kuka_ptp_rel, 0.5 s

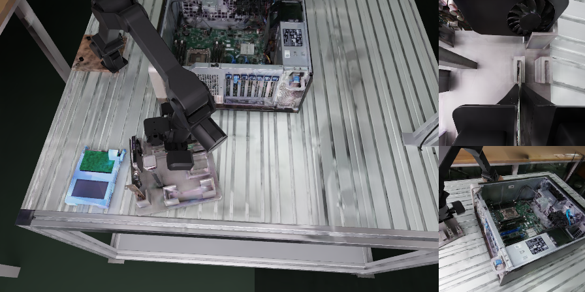R joints -6 128 97 -72 21 122, 367 -102 32, -23 -33 -92, -81 59 0, 2. Camera 710 -277 749, -31 34 -89, 74 67 0

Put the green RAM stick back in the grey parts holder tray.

PTP_REL {A1 -0.16, A2 -0.12, A3 -0.51, A4 0.73, A5 -0.23, A6 -0.13}
GRIP(25.5)
